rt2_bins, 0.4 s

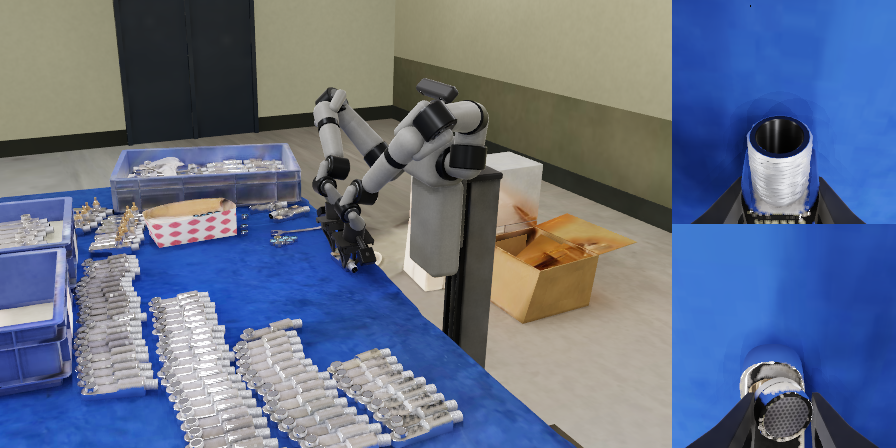R 278 -34 33, -2 10 -99, -100 -3 2, 24. L 277 58 23, 1 -29 -96, 100 6 -1, 28. Camera 910 1703 780, -32 -88 -34, -94 34 0

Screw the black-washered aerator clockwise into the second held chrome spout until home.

0 127 128 127 128 129 128 193 128 128 128 128 128 128 211
